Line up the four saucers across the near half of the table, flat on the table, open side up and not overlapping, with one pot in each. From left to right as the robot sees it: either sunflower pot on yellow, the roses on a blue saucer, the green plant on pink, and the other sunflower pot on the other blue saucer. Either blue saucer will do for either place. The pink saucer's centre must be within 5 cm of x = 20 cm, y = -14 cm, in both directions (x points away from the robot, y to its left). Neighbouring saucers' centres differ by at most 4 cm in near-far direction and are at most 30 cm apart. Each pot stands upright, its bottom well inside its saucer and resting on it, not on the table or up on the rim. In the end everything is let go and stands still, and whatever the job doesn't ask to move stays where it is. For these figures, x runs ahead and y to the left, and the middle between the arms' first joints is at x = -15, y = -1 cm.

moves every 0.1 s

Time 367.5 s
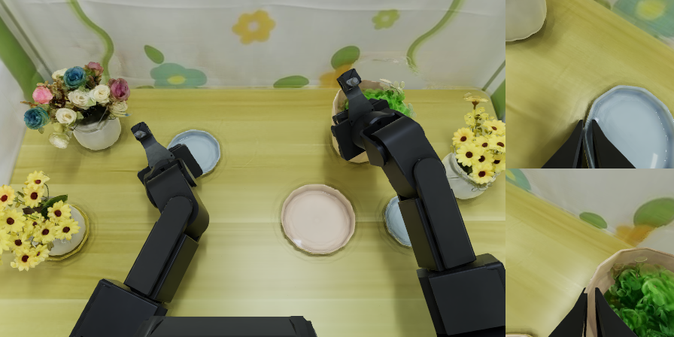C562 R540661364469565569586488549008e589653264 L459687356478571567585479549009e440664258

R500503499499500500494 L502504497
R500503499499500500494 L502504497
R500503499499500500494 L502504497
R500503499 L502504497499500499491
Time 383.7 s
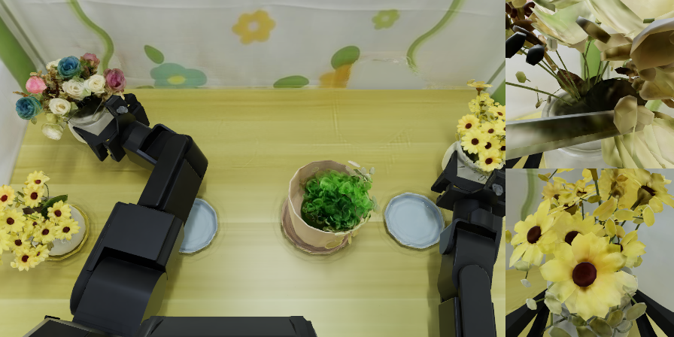C562 R603665346533503594594500467079e584662223 L422669372413501549549500587082e447653283

R501498499 L500496502
L500496501
L500497501
hold
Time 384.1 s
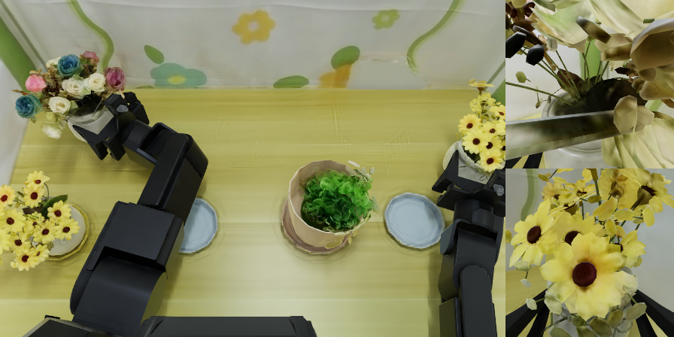C562 R603665345533503594594500467079e584662223 L422668372413500549549500587082e447653283

hold
hold
R495500495500498500490 L507500492500504500490
R490500491500495500490 L516500483500508500490
R485501486499493500490 L523502473501511501490
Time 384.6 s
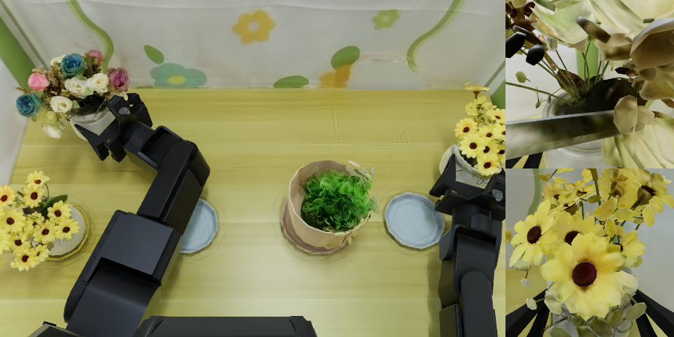C562 R601665343530503595595500470079e584662220 L425666369416500555555500584082e444655279

R485500486499493499490 L526508468500512500490
R484497486500492499490 L527504469500513500490
R488496492501495499490 L518500480501508500490
R488498491500495499490 L518498481501508500490e497511473
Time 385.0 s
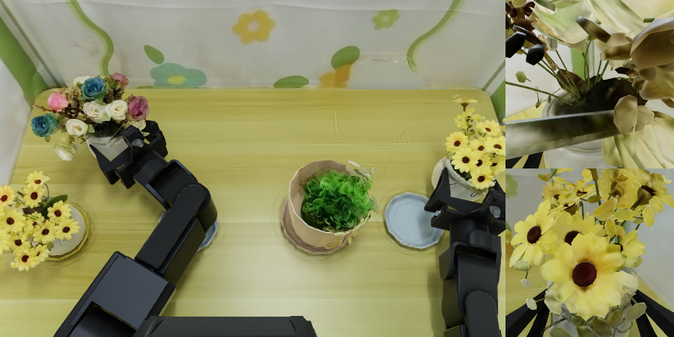C562 R597665338523503597597500477079e586660213 L434667360425498567567501575082e439661267

R484499490500493499490 L522500476500510499490e498513468
R481499486500491499490 L526509466499512497490
R487501490499494499490 L517510475498508499490
R487500492500494499490 L515503478499508499490
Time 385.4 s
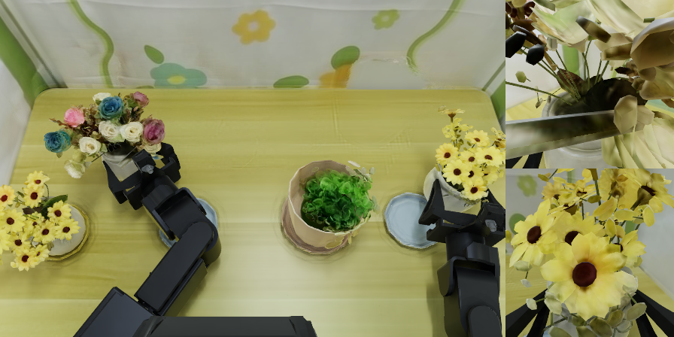C562 R592666333515503599599500485079e587658208 L442668351435500576576501565082e437665256

R483498490501493499490 L521497478501510500490e497507471
R480498487500491500490 L527502469500513499490e497509461
R486502490499494500490 L517513473497507497490
R487501491499494499490 L518505477499508499490
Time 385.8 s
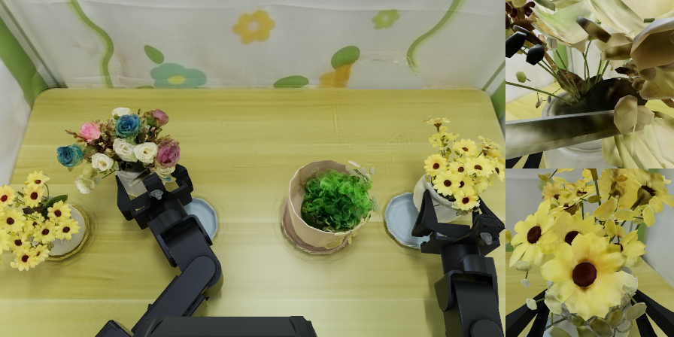C562 R587666329507503600600500493079e588656204 L451668343446500584584501554082e436667246

R484499489500493499490 L521498477501510500490
R480499486500491499490 L526501469500512499490
R486502489499494500490 L518508475498508499490
R488504493499495500490 L517504477499508499490
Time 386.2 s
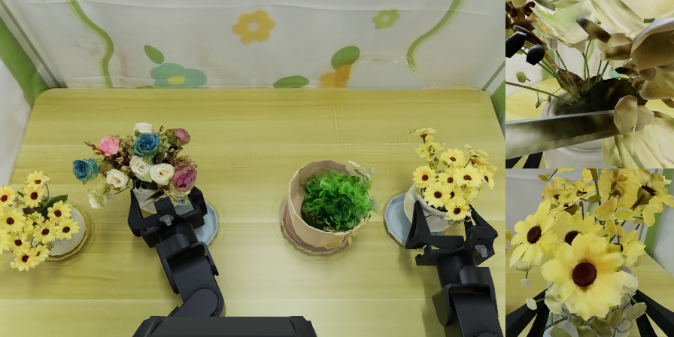C562 R582666324500503600600499500079e590654200 L459668334457499590590500543082e433667238

R488503493500495500490 L520499476500510500490
R486506491500494499490 L524501468499512500490
R489506492499495499490 L517507475498508499490
R493508497499497500490 L513507481499506499490e499500480
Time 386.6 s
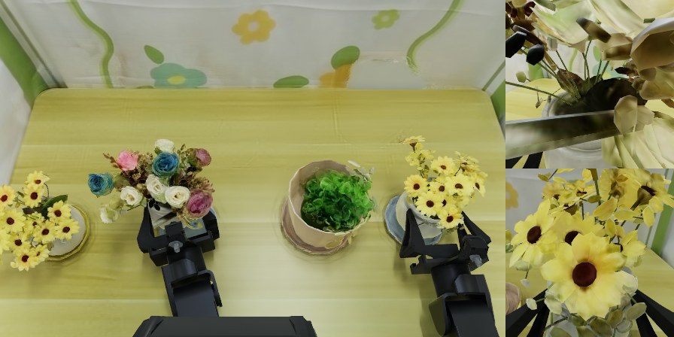C562 R578667322494502600600500506079e591652198 L467668326470498595595501530082e430667232

R497508500 L513508484499506499490
R497511500 L511511481498505499490
R498514500 L511512483498505499490
R498513500 L507508488498503499490
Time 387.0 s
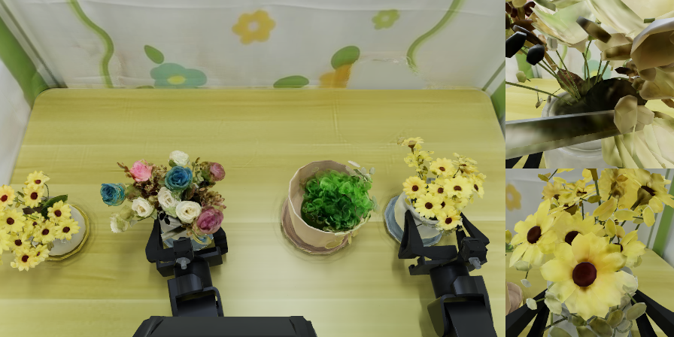C562 R578667321494501600600500506079e591652198 L472669321477497597597501523082e430667228

R498513500 L502510493
R498513500 L500511495
R498513501 L500515496
R498514501 L499517496497500500490
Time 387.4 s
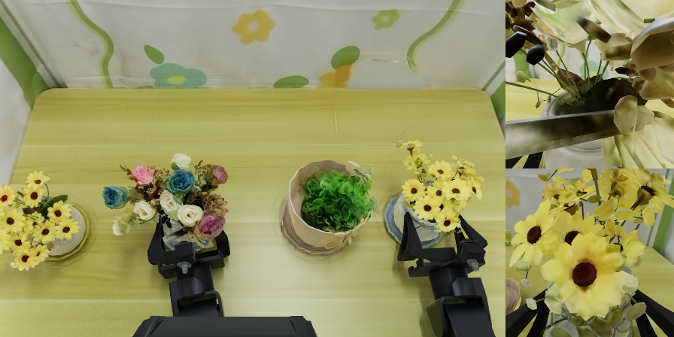C562 R578669321494501600600500506079e591652198 L473670321479496598598499521082e430667227

R497513501 L499518496497499500490
R497512501 L498518496497499500490
R497510501 L497516497497499500490
R498508502 L497511497497498500490
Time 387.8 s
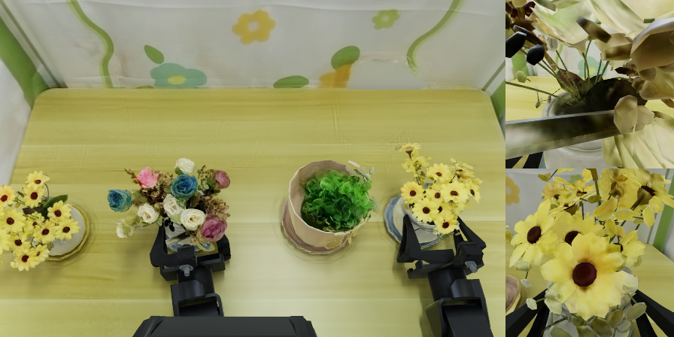C562 R578671321493502600600499507079e591652198 L473673321480497598598501520082e430667227

R497508502 L497509497497498500490
R497507502 L498508497497499499490
R497507502 L498508497
R497506502 L498507497
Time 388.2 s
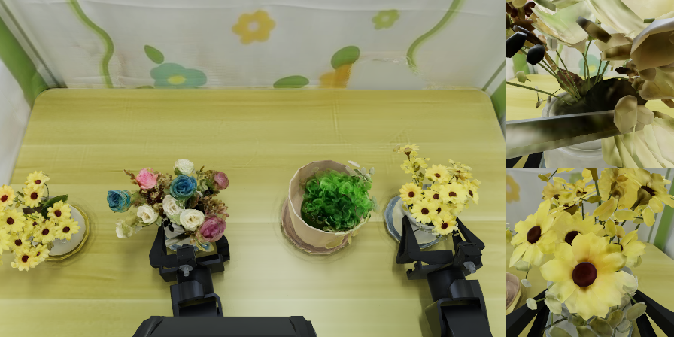C562 R578672321493502600600499507079e591653198 L472674320479497598598501521082e430667226

R498504502 L499506497
R499503502 L500505498
R499503501 L500504498
R500503500 L500503498
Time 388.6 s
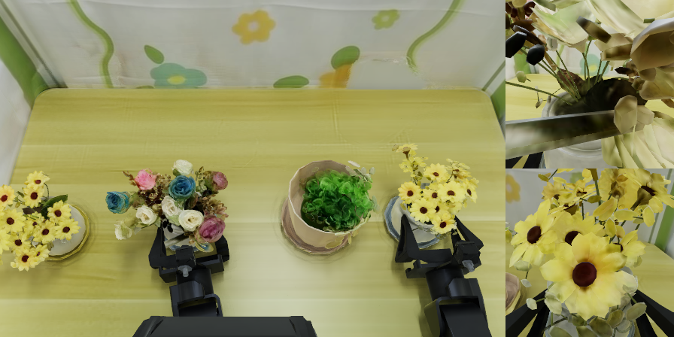C562 R578672321493502600600499507079e591653199 L472674320479498598598500521082e430667226

R500502500 L500503498
R500502500 L501502499
R500502500 L501502499
R500502500 L501502499
R500502500
R500502499
R500502499
R500502499
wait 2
R500502499499500500522 L500501499500500500519
R500502499499500500522 L500501500500500500519
R500501499500500500520 L500501500500500500517
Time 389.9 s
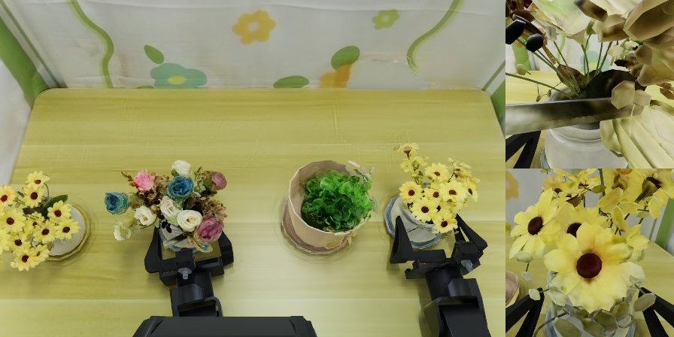C562 R578673321493504600600499507098e591653199 L472676319478500598598500522098e430667225

R499497500 L500496503
R499497500 L500495504
R499497500 L500496503
R499497500 L500496503
R499497497 L500497500
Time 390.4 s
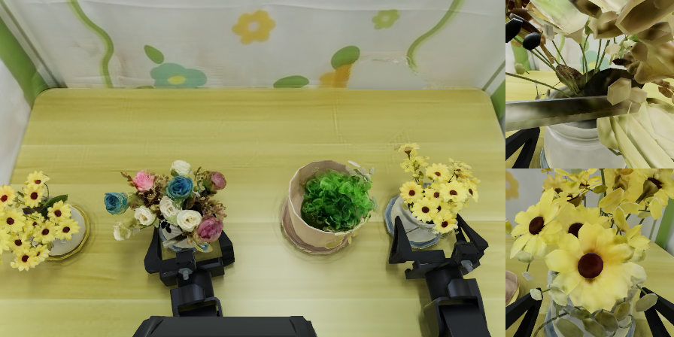C562 R578673321493503600600499507099e591653198 L472676319479499598598500521099e430667224

R500498495 L501497497
R501497487 L503498488
R501497478 L505498480
R501497469 L507499470
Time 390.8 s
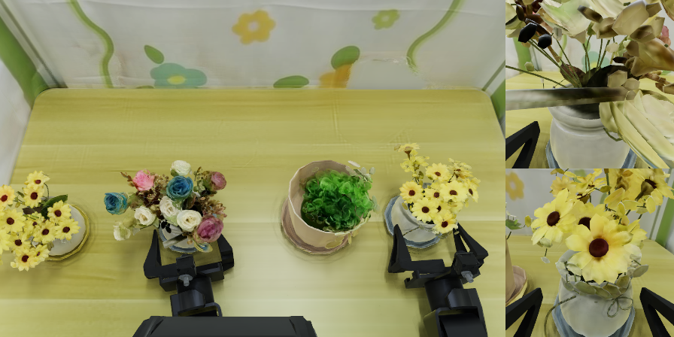C562 R577674316492503600600499508099e591651195 L472676315478499597597501522099e431667222

R504494470 L509497468
R504492475 L509495472
R503492486 L506495483
R503492489 L505495486
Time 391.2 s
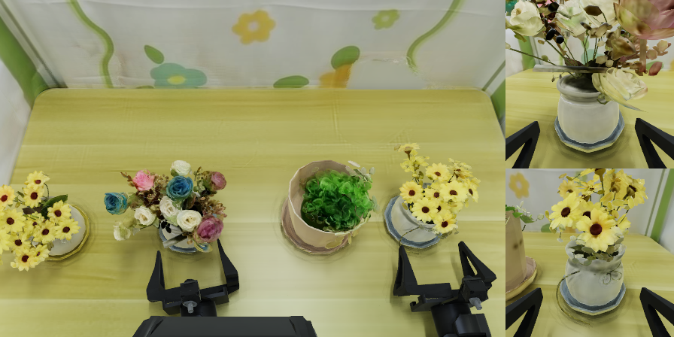C562 R578673308492504600600499508099e591647187 L474676307478499598598501522099e431666215

R503492488 L504494486
R503494486 L505496484
R502495488 L505497486
R502493491 L503496489
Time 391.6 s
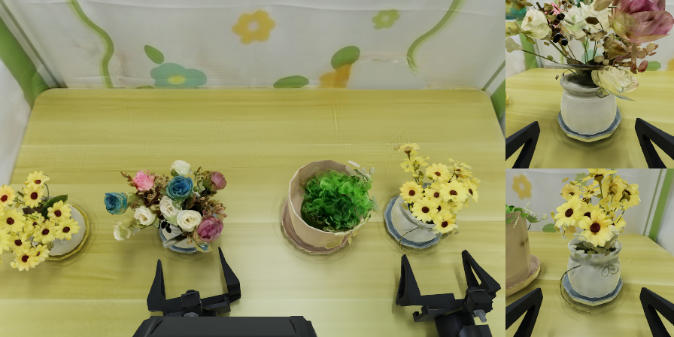C562 R578673304492504600600499508099e591644184 L475675303478499598598501522099e431666212

R503493492 L504495489
R503494491 L504495488
R503495491 L504496488
R502495493 L503496491
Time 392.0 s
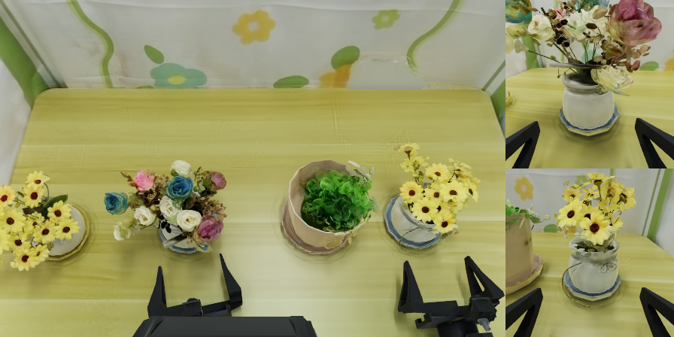C562 R578672301492504600600499508099e591643181 L476675300478499598598501522099e432665210

R502495496 L502497494
R502494498 L502496496
R502494499 L502497497
R502495499 L502497497
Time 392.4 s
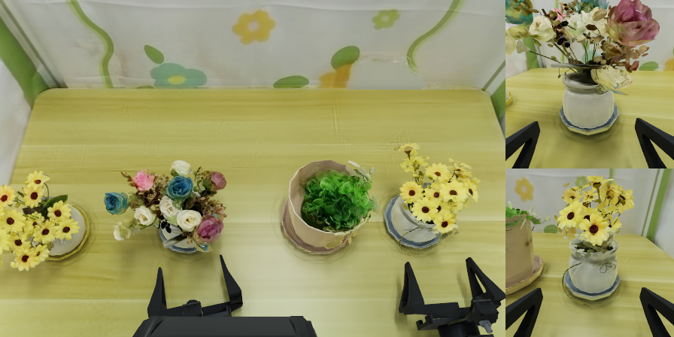C562 R579672301492503600600499508099e591642181 L476674300478499598598501522099e432665210

R501497499 L502497497
L501498497
L501499498
hold
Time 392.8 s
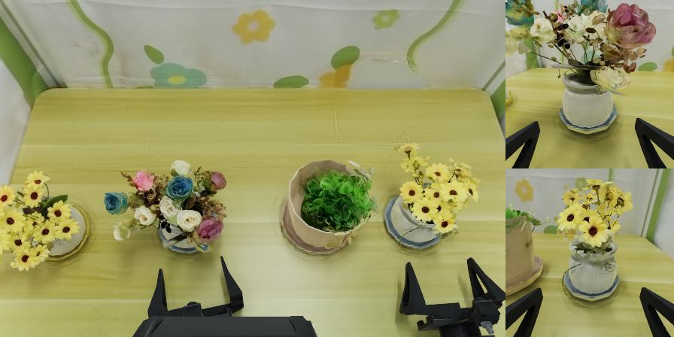C562 R579671300492503600600499508099e591642180 L477674299479499598598500521099e432665209

hold
hold
hold
hold
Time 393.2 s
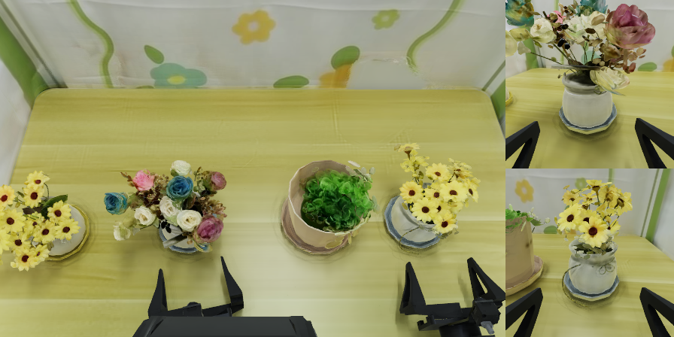C562 R579671300492503600600499508099e591642180 L477674299479499598598500521099e432665209

hold
hold
hold
hold
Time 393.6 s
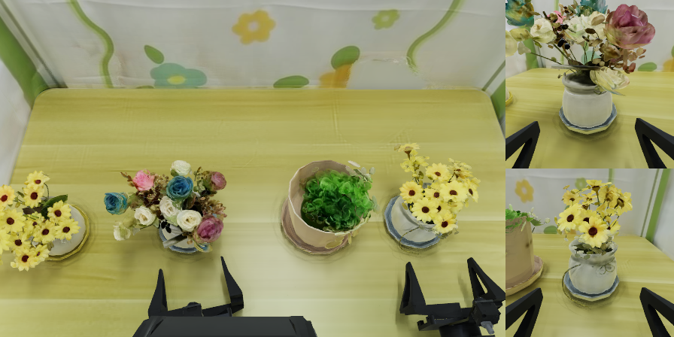C562 R579671300492503600600499508099e591642180 L477674299479499598598500521099e432665209

hold
hold
hold
hold
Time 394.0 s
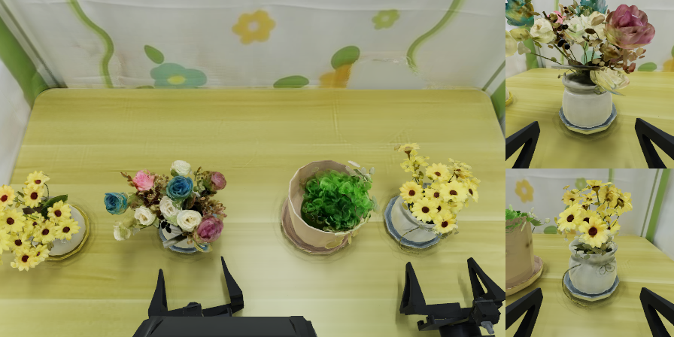C562 R579671300492503600600499508099e591642180 L477674299479499598598500521099e432665209

done
